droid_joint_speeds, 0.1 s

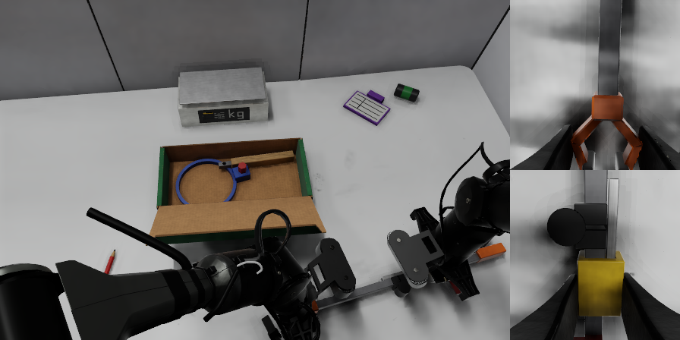R joints -6 94 -35 9 36 -115, 214 -303 22, -3 10 -99, 98 22 -1, 27. L joints -60 121 -74 -4 38 15, 171 -90 15, 4 -19 -98, -98 -21 1, 43. Camera 12 -8 677, 54 -6 -84, -10 -99 0

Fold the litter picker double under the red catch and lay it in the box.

[-0.08, 0.02, -0.04, -0.01, 0.03, -0.07, 0.84, 0.00, 0.00, 0.00, 0.00, 0.00, 0.00, 0.67]
